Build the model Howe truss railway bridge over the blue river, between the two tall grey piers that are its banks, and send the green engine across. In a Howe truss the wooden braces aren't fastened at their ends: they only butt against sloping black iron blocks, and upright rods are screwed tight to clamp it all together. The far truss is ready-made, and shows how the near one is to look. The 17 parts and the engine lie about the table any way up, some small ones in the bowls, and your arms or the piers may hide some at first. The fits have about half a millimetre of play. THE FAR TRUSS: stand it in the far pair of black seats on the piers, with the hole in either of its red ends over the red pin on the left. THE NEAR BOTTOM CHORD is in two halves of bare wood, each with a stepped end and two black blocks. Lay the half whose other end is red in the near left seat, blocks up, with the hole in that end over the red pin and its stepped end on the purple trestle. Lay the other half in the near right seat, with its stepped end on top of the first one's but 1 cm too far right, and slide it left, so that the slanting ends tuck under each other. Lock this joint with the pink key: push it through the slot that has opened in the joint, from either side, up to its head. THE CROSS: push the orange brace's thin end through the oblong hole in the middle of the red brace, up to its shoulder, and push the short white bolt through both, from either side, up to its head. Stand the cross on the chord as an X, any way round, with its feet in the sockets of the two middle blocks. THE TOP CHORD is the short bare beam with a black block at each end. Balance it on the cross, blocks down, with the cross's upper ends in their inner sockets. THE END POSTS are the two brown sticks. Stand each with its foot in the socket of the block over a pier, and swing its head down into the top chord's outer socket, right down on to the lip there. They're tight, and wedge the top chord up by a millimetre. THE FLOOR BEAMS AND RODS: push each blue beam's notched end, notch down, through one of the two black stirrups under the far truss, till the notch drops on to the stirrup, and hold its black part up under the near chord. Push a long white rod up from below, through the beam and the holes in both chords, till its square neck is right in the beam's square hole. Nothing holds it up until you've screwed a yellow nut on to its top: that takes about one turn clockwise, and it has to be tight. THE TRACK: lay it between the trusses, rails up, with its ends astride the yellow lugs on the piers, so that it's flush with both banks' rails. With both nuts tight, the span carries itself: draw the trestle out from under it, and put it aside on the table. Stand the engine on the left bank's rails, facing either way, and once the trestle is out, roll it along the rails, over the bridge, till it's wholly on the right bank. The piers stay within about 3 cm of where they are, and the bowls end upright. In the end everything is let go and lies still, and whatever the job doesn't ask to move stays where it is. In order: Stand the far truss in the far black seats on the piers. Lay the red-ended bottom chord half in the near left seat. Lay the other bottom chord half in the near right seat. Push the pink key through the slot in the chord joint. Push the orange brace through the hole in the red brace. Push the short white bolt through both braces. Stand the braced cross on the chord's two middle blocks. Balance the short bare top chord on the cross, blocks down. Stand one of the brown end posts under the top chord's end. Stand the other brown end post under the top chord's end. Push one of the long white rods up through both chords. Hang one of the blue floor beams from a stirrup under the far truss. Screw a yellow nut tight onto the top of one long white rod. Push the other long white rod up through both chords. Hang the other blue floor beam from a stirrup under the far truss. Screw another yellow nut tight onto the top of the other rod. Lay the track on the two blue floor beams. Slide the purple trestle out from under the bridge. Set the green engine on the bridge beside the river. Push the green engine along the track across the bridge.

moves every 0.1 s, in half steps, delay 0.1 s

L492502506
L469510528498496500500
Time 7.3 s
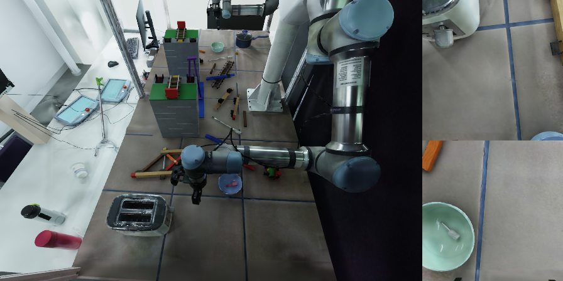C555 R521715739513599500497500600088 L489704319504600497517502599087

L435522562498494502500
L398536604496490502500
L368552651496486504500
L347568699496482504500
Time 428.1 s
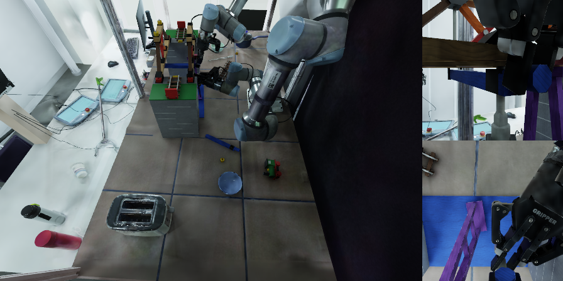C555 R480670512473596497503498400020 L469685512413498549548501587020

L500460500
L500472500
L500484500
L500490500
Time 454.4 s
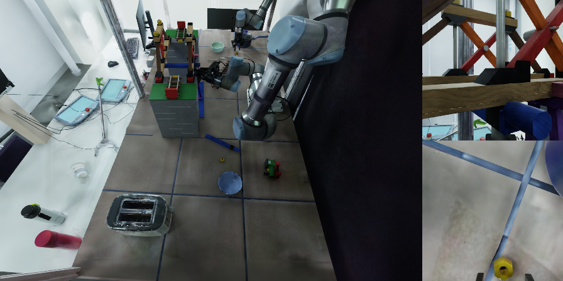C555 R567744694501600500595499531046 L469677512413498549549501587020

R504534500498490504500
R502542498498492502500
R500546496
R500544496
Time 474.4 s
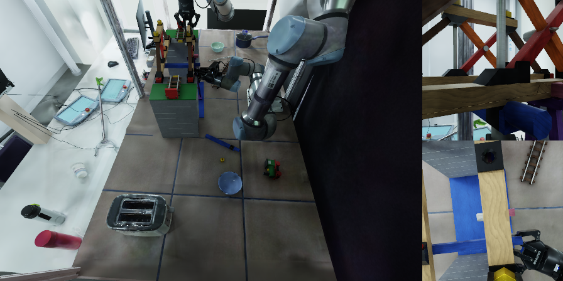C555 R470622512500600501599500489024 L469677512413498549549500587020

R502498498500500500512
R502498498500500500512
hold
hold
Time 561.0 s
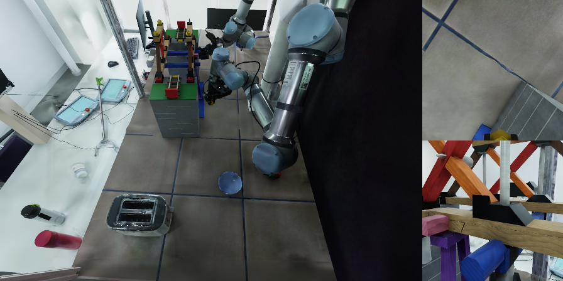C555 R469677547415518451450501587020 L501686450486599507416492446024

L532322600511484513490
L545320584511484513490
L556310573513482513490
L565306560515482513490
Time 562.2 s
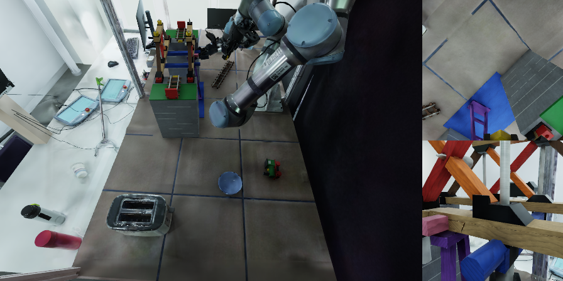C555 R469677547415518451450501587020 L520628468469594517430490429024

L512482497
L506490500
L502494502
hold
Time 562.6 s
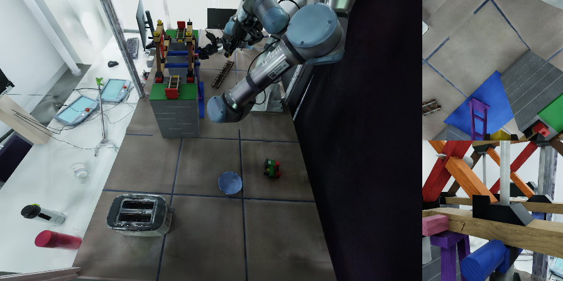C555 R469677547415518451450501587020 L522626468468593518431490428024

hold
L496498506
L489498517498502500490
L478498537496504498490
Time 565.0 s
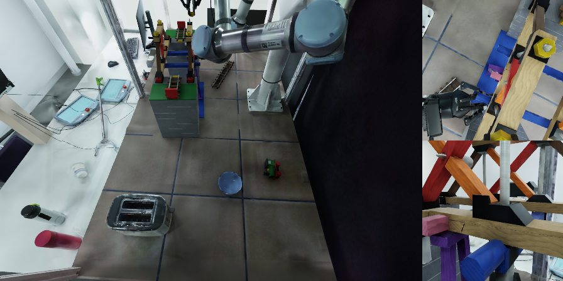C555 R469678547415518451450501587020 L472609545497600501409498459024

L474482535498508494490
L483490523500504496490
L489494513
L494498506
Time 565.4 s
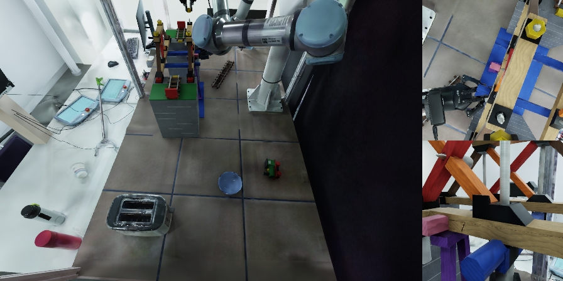C555 R469678547415518451450501587020 L469607549500600500408500461024

L496500504
hold
hold
hold
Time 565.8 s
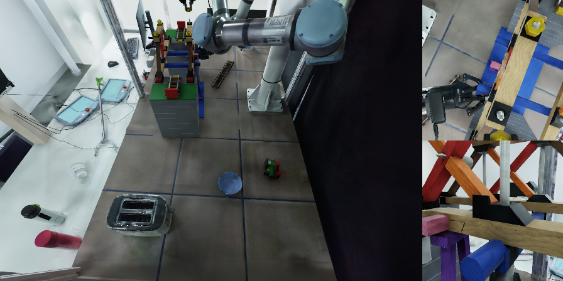C555 R469678547415518451450501587020 L469606550500600501408501462024

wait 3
L500508494
L501518490498500498490
L501524486
L501532482
L501528484
L503530488
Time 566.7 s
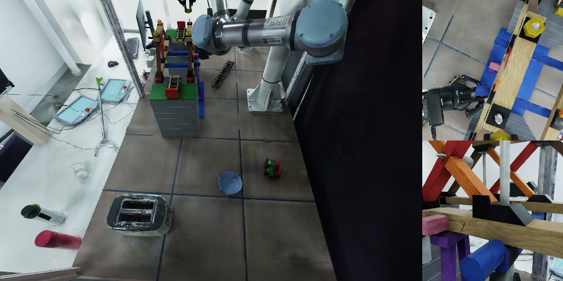C555 R469678547415518451450501587020 L469609548501600500408501461024

L501528490
L504530492
L502528494
L502528496
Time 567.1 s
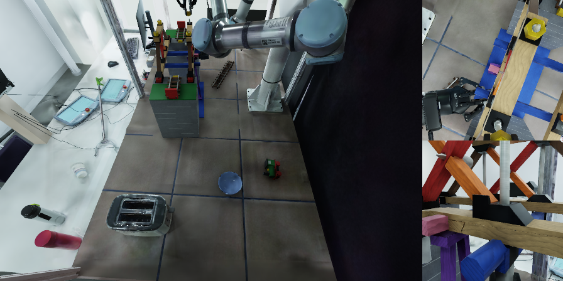C555 R469678547415518451450501587020 L469611547501600500408501461024

L502526498
L502524498
L502522500
L502520500
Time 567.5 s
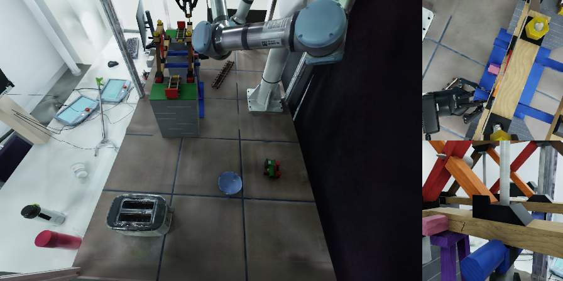C555 R469678547415518451450501587020 L469614547501600500408501461024

L502520500
L502518500
L504518500
L504516500
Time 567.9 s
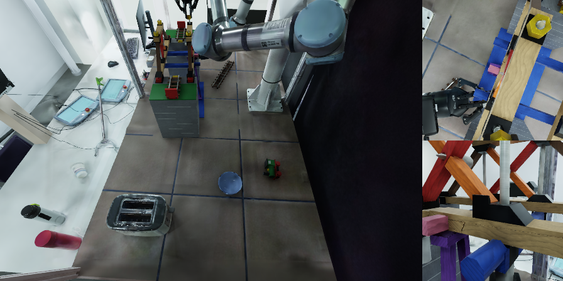C555 R469678547415518451450501587020 L469615547501600500408501461024

L502516500
L502516500
L502512500
L502512500
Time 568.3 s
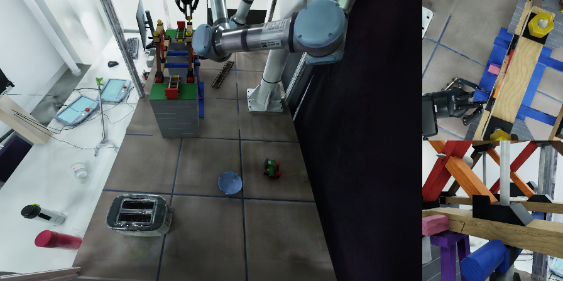C555 R469678547415518451450501587020 L469616547501600500408501461024

L502512498
L502514500
L502514500
L502514500
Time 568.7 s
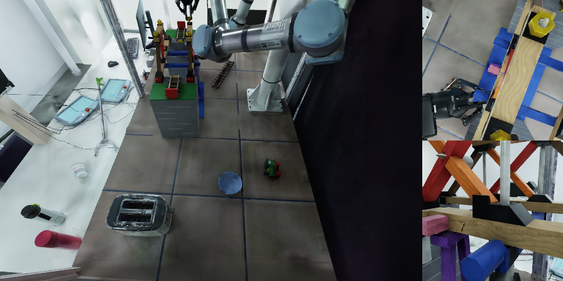C555 R469678547415518451450501587020 L469617547501600500408501462024

L502516500
L504518498
L504518498
L504516498
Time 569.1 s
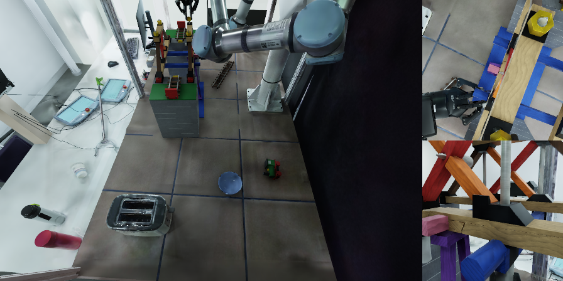C555 R469678547415518451450500587019 L469617547500600500408500462024

L504516498
L502516498
L502514498
L502514498
L502514498
L502514498
L502514498
L502514498
L502514498
L502514498
L504514498
L504514498500546496490
L504514498500592496490
L504514498500634496490
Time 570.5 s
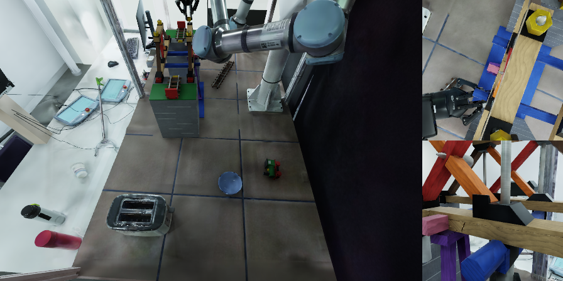C555 R469678547415518451450500587019 L469617547500600501404500471024

L502514496500662498490
R500496500 L502514496500678498490
R500496500 L502512496500684498490
R500496500 L502512496500690498490
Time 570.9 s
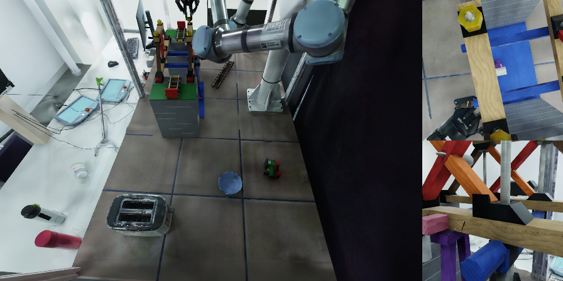C555 R469678547415518451450500587019 L469618547501600501406501535024

R500496500 L502512496500696498490
R500496500 L502512496502702500490
R500496500 L502512498502706500490
L502510498504712500490
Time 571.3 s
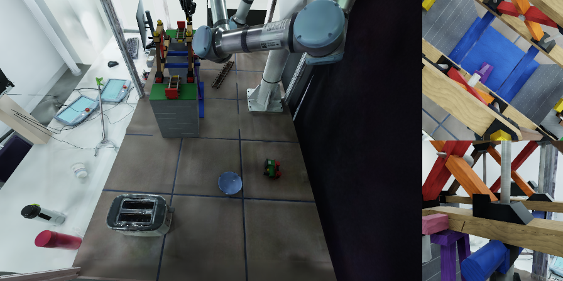C555 R469678547415518451450500587019 L469618547501600500452501588024

L502508500504718500490
L502506500504722500490
L502506500504728500490
L502506500504732500490
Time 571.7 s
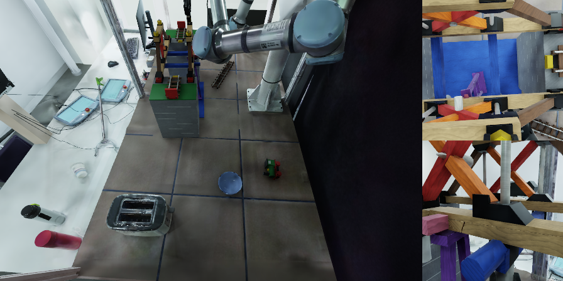C555 R469678547415518451450500587019 L469619547501600500521499598024

L502504500504738500490
L502504500504742500490
L502504500504748500490
L502504500504752500490
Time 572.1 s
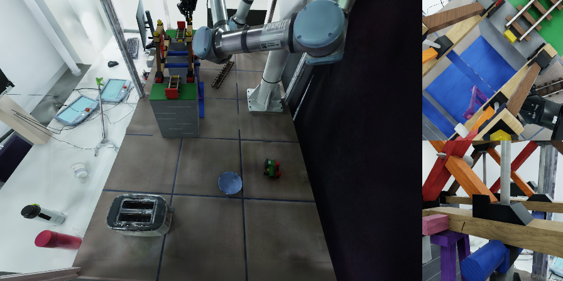C555 R469678547415518451450500587019 L469619547502600500580499560024

L500504500504758500490
L500504500504764500490
L500504498504768500490
L500504498504774500490
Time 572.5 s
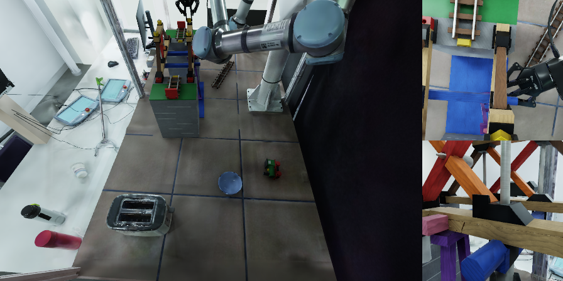C555 R469678547415518451450500587019 L469619547502600500600498494024

L500504500504780500490
L500504500504784500490
L500504500504790500490
L500504498504794500490
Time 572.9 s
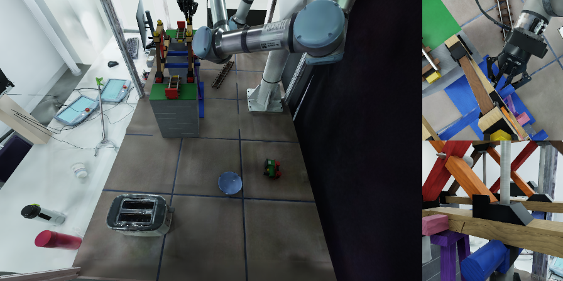C555 R469678547415518451450500587020 L469619547502600500577499437024

L502506500504800500490
L502506498506806500490
L502506500506810500490
L502506500506816500490
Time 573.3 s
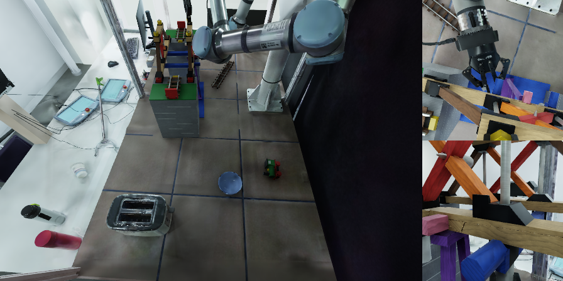C555 R469678547415518451450500587020 L469619547502600500517500401024

L502508500506822500490
L502508500506826500490
L502508500506832500490
L502510500506836500490
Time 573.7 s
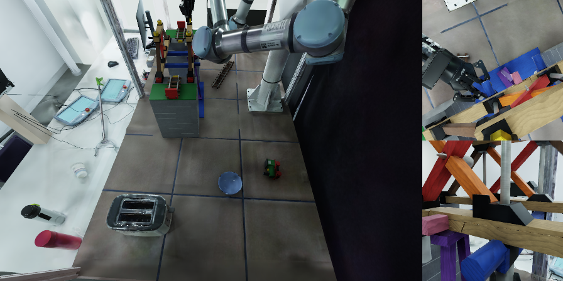C555 R469678547415518451450500587019 L469619547502600500441501419024

L502510500506842500490
L502510500506802500490
L502510500504760500490
L502508500504720500490
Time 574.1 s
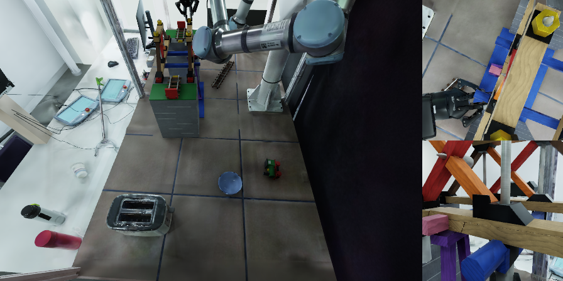C555 R469678547415518451450501587019 L469619547502600500403502477024

L502508500502678500490
L502508500502638500490
L502506500502596500490
L502506500502558500490
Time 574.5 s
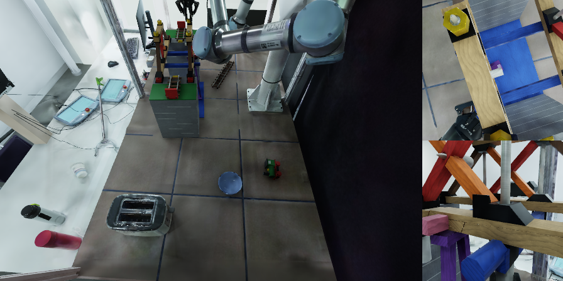C555 R469678547415518451450501587019 L469620547502600500409502541024

L502506500500530500490
L502506500500514500490
L502504500500506500490
L502504500
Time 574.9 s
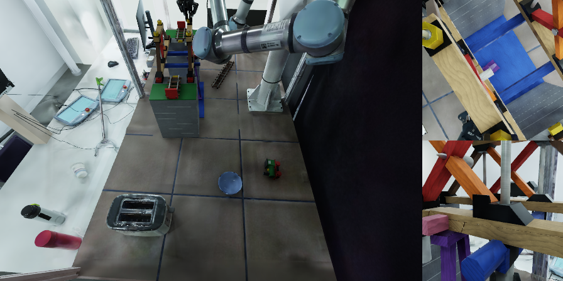C555 R469678547415518451450501587019 L469620547502600500414501551024

L502504500
L502504500
hold
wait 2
L500502500500500500514
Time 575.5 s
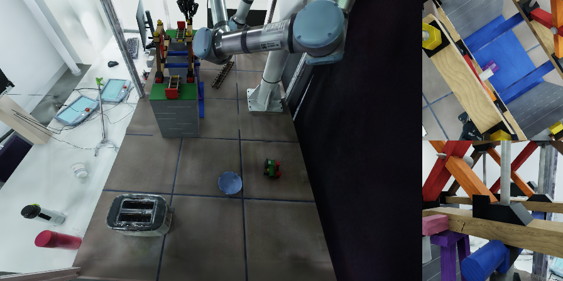C555 R469678547415518451450500587019 L469620547501600500415501552024

L500502500500500500512
L500502500500500500512
L500502500500500498512
L500500500500500498507
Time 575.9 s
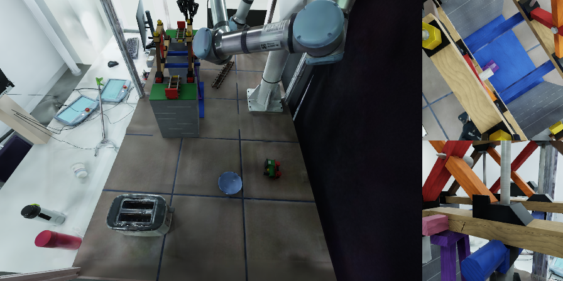C555 R469678547415518451450500587019 L469621547502600500415501552036

hold
hold
L498496500
L498494500
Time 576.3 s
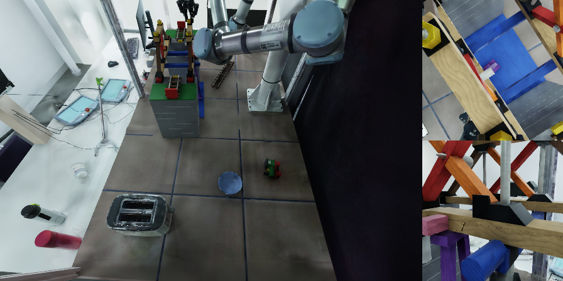C555 R469678547415518451450500587020 L469621547503600500415502553036

L498494500
hold
hold
L500500500498460502500
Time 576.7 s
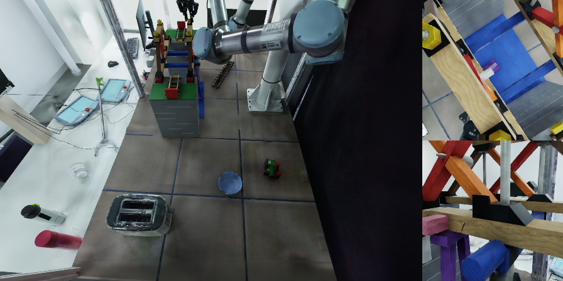C555 R469678547415518451450500587020 L469620547502600500415502552036

L500502500498420500500
L500502500498382500500
L502502500498358500500
L502502500498346500500
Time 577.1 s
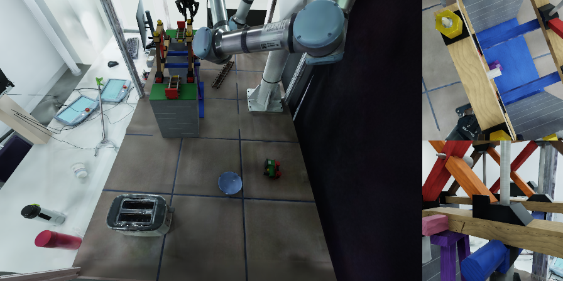C555 R469678547415518451450500587020 L469620547502600500404502528036

L502502500498340500500
L502504500496336500500
L500504498496334500500
L500504498496334500500
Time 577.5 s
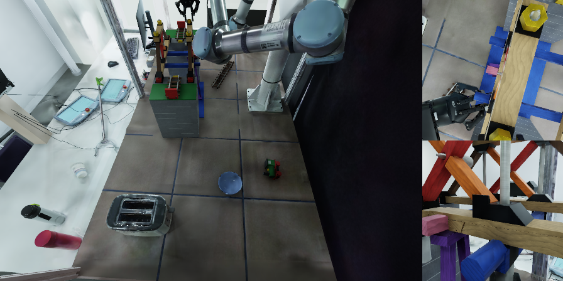C555 R469678547415518451450500587020 L469620547502600500411502455036

L500506498496334500500
L500504500496334500500
L500504500498334500500
L500504500498374500500
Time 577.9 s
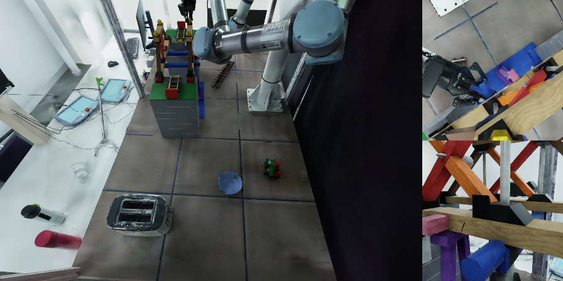C555 R469678547415518451450500587019 L469620547502600500453501412036

L502504500500414500500
L502504500500452500464
L502504500500476500464
L500506500500490498464
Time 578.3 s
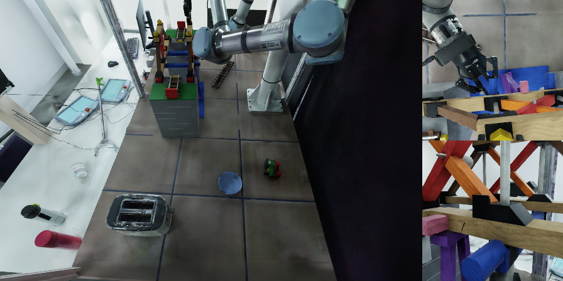C555 R469678547415518451450500587019 L469619547501600500495500400036

L500506500
L500506500500498498476
L500506500500500498476
L500506498500502500476
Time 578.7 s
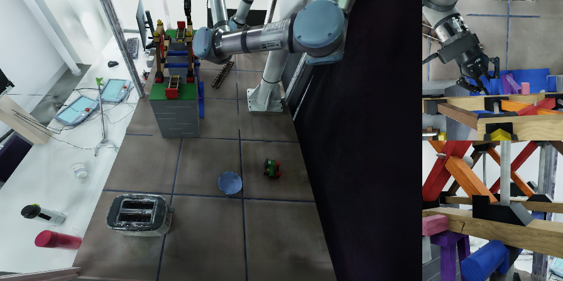C555 R469678547415518451450500587019 L469620547502600500498500400024

L500506498
L500506498
L500504498
L500504498
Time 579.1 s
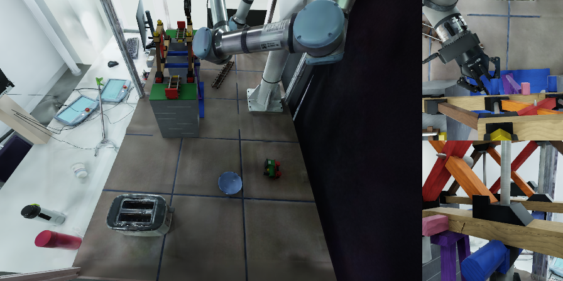C555 R469678547415518451450500587019 L469620547502600501498501400024

L500504498
L500504498
L500504498
L500504498
L500504498
L500504498
L500504498
L500504498
L500504498
L500504498
L500504498
L500504498
L500504498
L500506498500546500490
L500506498500592500490
L500506498500634500490
L500506500502662500490
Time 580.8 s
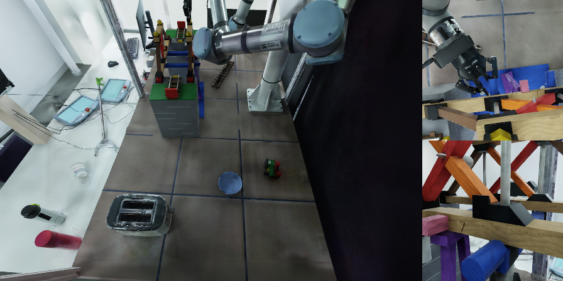C555 R469678547415518451450500587019 L469620547502600501476501403024

L500508500502678500490
L502508500502686500490
L502506500502646500490
L502506500500606500490
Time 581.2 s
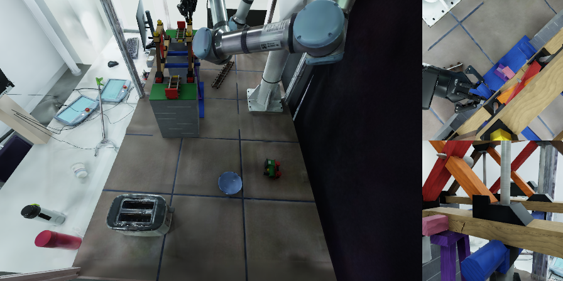C555 R469678547415518451450500587019 L469620547502600501426502433024

L502506500500568500490
L502506500500538500490
L502506500500520500490
L502504500500510500490
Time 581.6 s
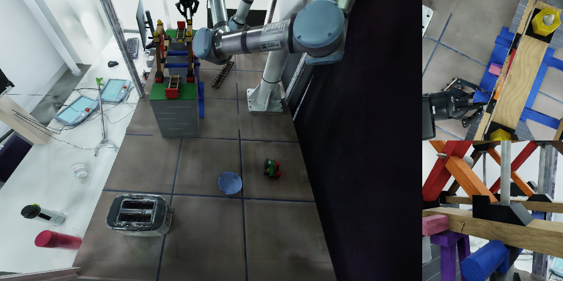C555 R469678547415518451450500587019 L469620547502600500407502463024

L502504500498506500490
L502504500
L502504500
L502504500
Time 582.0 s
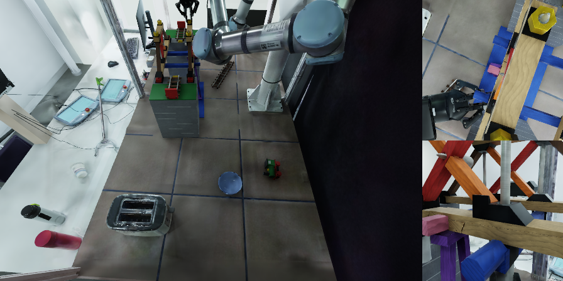C555 R469678547415518451450500587019 L469620547501600500407501464024

L502504500
L502504500
L502504500
L502506500500548498490
L502506500502594498490
L502506500502592498490
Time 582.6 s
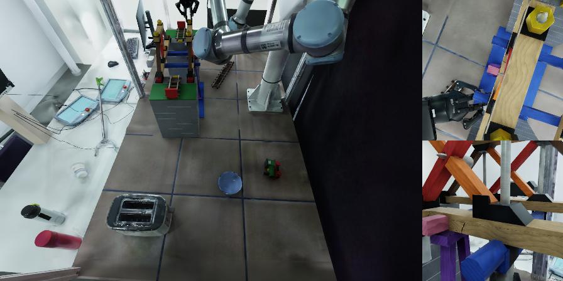C555 R469678547415518451450500587019 L469620547501600500405501469024

L502506500500574500490
L502506500500546500490
L500504498500524500490
L500504500500512500490
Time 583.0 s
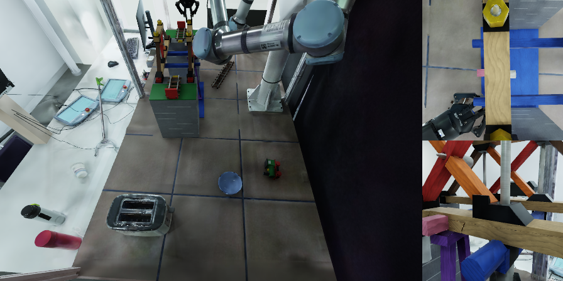C555 R469678547415518451450500587020 L469620547502600500400502500024

L502504500500506500490
L502504500
L502504500
L502504500
